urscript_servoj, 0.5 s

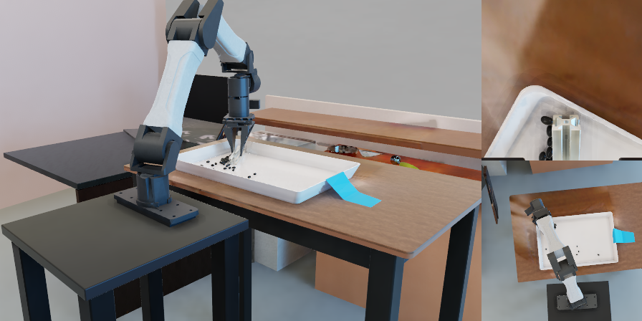R joints 20 125 96 -61 1 -13, 354 117 23, 1 -1 -100, 55 -83 1, 17. Camera -488 -714 336, 69 67 -28, 69 -72 0
servoj([0.3511, 2.1769, 1.6789, -1.0664, 0.0136, -0.2330])
rq_move(197)

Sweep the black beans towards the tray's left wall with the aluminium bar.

servoj([0.3924, 2.1049, 1.6061, -1.0334, 0.0085, -0.6332])
rq_move(255)
